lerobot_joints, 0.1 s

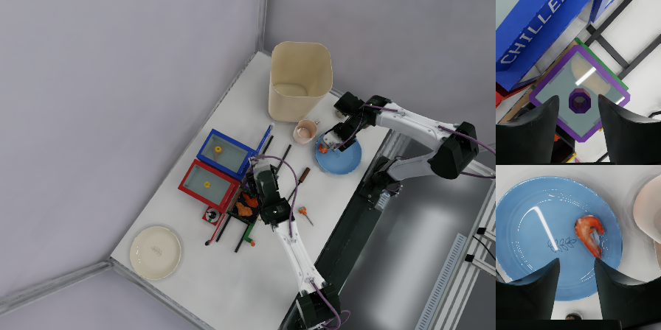R joints -14 89 57 -61 -28 -85, 242 -318 70, 8 46 -88, 94 -32 -8, 43. L joints -37 120 96 -26 2 2, 422 -16 94, 49 -41 -77, -64 -77 0, 50. Camera 405 95 986, 10 -15 -98, -84 -54 0
{"right_j1.pos": -14.2, "right_j2.pos": 88.6, "right_j3.pos": 57.1, "right_j4.pos": -61.5, "right_j5.pos": -27.6, "right_j6.pos": -84.7, "right_grip.pos": 50, "left_j1.pos": -36.9, "left_j2.pos": 120.3, "left_j3.pos": 96.1, "left_j4.pos": -25.6, "left_j5.pos": 2.5, "left_j6.pos": 2.2, "left_grip.pos": 58}

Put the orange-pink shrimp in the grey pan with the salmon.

{"right_j1.pos": -15.0, "right_j2.pos": 87.0, "right_j3.pos": 56.5, "right_j4.pos": -57.7, "right_j5.pos": -27.2, "right_j6.pos": -85.2, "right_grip.pos": 51, "left_j1.pos": -36.9, "left_j2.pos": 120.3, "left_j3.pos": 96.1, "left_j4.pos": -25.6, "left_j5.pos": 2.5, "left_j6.pos": 2.2, "left_grip.pos": 57}
